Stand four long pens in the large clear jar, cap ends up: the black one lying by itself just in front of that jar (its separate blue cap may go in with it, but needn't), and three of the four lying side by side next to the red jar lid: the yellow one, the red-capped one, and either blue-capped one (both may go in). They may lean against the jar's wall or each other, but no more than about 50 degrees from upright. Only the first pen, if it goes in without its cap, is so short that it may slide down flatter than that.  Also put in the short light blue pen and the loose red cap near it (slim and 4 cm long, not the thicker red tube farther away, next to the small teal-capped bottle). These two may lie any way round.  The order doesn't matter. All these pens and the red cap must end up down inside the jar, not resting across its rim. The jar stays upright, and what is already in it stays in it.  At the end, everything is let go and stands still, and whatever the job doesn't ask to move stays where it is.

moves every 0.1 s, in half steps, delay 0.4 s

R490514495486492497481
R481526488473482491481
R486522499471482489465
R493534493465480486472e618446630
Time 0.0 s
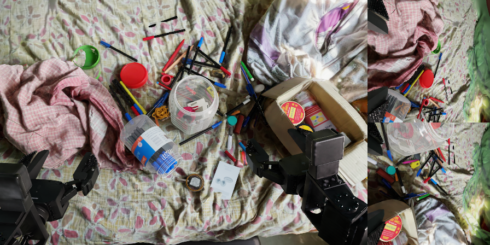C571 R551653294480560577597499526082e589639181 L440649282504557582600501495083e428639162

R489540489459476486469e629420637
R493546487455476484480e619402638
R497548490458478482479e582404627
R489544489463480484487
R483538488467480487489
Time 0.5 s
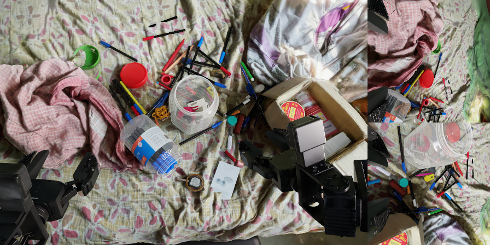C571 R544658290472574561592502540047e599636200 L440649282504557582600501495083e428639162

R483536490469480489493e499444594
R487534493471480489500e492448586
R492528495475484489500
R492524495479488492500
R496514500488494495500
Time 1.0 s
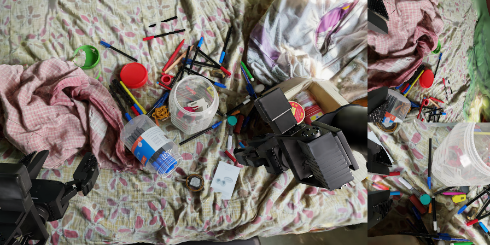C571 R540668286473593526583508556023e613618228 L440649282504557582600501495083e428639162

R496510498492494495500e497472530
R494510495490492497500e497468532
R498512498490492495500
R498514498490494495500
R494512495488494497500
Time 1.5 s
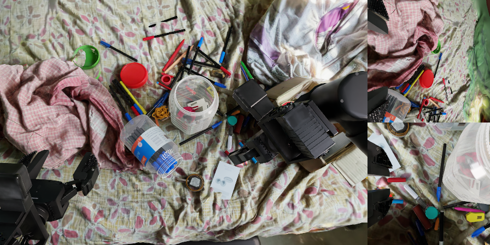C571 R538673284477597507577514563020e609611243 L440649282504557582600501495083e428639162

R496512498488494495500e485478531
R498506500494496497500e496472522
R502502502
R504500498
hold
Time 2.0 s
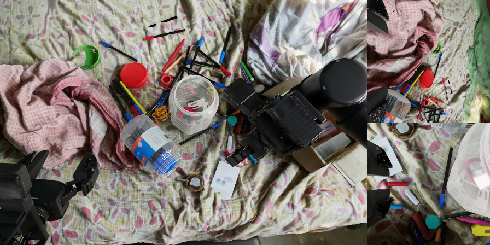C571 R536676283480598496573518566020e606607249 L440649282504557582600501495083e428639162

hold
hold
hold
R498516504500504498500
R495528506500506498500
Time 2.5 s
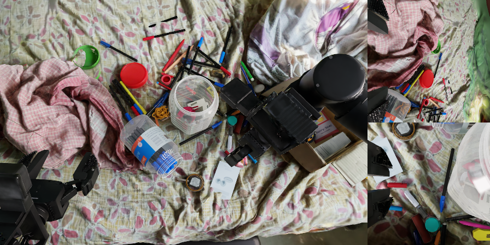C571 R536676283480598495573518566020e606604251 L440649282504557582600501495083e428639162

R494532501498506500500
R494524499e502494502
R494518501e506486505
R500514502500502498500
R498514498
R500510498
R498510498
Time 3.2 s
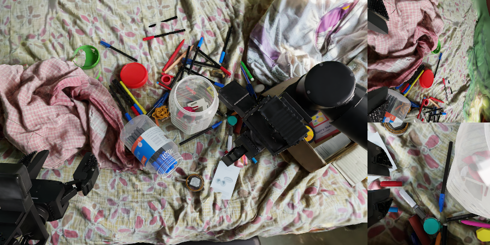C571 R535682284481598495575518563020e605605251 L440649282504557582600501495083e428639162

R496512498e504486504
R494514497e503484506
R502508500
hold
hold
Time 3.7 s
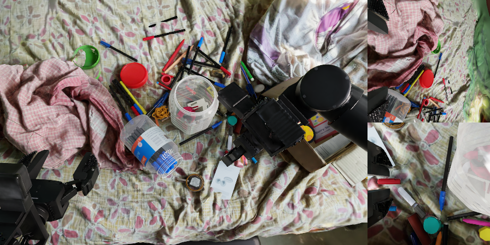C571 R535685284481598496576517563020e605604252 L440649282504557582600501495083e428639162

hold
hold
R500502500
R500504500
R500504498
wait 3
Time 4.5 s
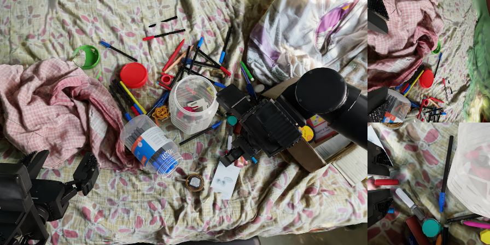C571 R535686284481598496576517563020e606603252 L440649282504557582600501495083e428639162

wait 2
R498502498500500500492
R498502498500500500492
R500502498500500500487
R500502496500500500489
R499502494498498500491
R499502494498498500492
R499502494498498500495
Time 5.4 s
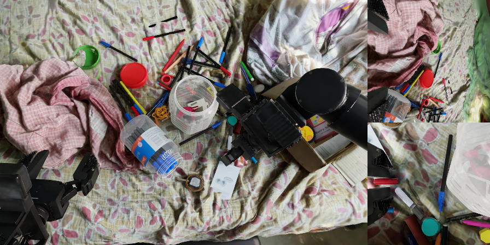C571 R535686285481598496576517563014e606603252 L440649282504557582600501495083e428639162

R499502494498500500495
R502458496
R508414497
R511432513
R505476511e508478505
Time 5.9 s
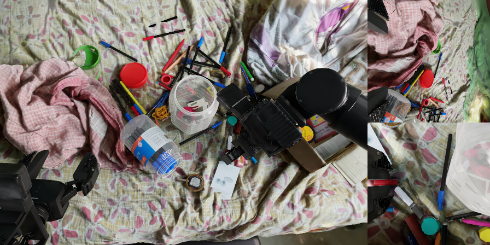C571 R535686285481598496576517563009e606602252 L440649282504557582600501495083e428639162

hold
hold
hold
hold
hold
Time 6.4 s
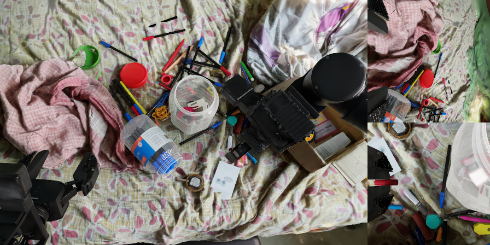C571 R536676284481598495576518562009e608597254 L440649282504557582600501495083e428639162

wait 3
R486458515504498502491
R471414529508496503491
R464392543512496501491
R462394538512494501491
R462396540512496501491
R461396544510496501491
R453406552512496501491
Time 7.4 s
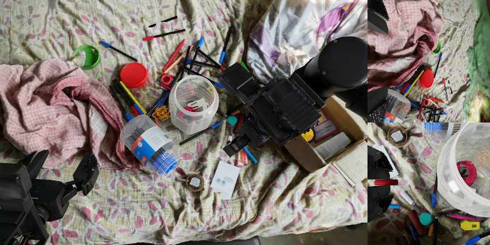C571 R532665288480598498575517564009e607591257 L440649282504557582600501495083e428639162

R446414561512496501491
R444450559510496501491e440456534
R448482559508498501491e439474530
R451500551506498499491
R467500533
